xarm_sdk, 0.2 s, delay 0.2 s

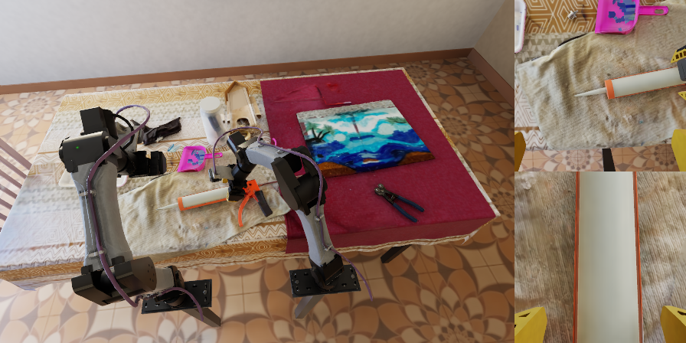R 338 60 58, -12 55 -83, 99 16 -3, 72. L 275 264 320, 47 -3 -88, -2 -100 2, 93. Camera -180 -26 912, 56 -3 -82, -9 -100 -3
right.set_servo_cartesian([338.3, 60.1, 58.2, -177.6, -34.2, 98.1])
right.set_gripper_position(656)
left.set_servo_cartesian([275.4, 264.3, 319.5, 178.6, -28.3, -0.2])
left.set_gripper_position(850)

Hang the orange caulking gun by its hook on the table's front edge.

right.set_servo_cartesian([339.8, 60.0, 34.4, -178.8, -34.5, 98.6])
right.set_gripper_position(652)
